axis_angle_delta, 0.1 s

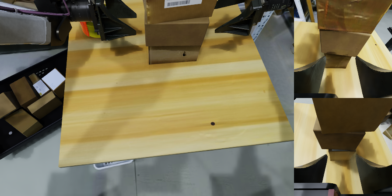R 471 -180 146, 2 97 -24, 99 2 17, 69. L 466 41 138, 2 -100 -2, -99 -3 15, 69. Camera 53 -16 528, 44 3 -90, 2 -100 -3

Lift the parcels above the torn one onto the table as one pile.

right position: -0.5 1.0 1.2; rotation: 0.98 -0.18 0.01 2.7
left position: 0.2 -0.5 2.1; rotation: -0.17 -0.91 -0.37 3.7; gripper: 6.8
